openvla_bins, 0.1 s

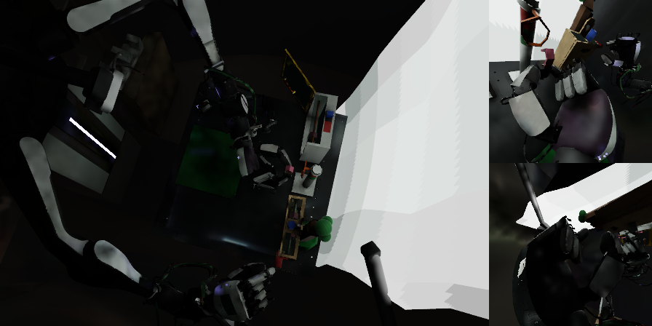R 51 262 944, 65 -65 40, -46 8 88, 26, tips 19 98 73, 20 47 77, 16 74 8, 35 72 0, 52 73 -14. L 115 25 1075, 88 33 35, -25 94 -25, 22, tips 33 -93 68, 30 -43 69, 21 -72 11, 36 -69 -3, 50 -67 -14. Camera 1162, 0 -26 -97

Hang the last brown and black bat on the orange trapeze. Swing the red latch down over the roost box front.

128 128 128 128 128 128 87 128 128 128 128 128 128 128 128 128 128 128 128 128 128 128 128 128 128 128 128 128 0 128 128 128 128 128 128 128 128 128 128 128 128 128 128 128
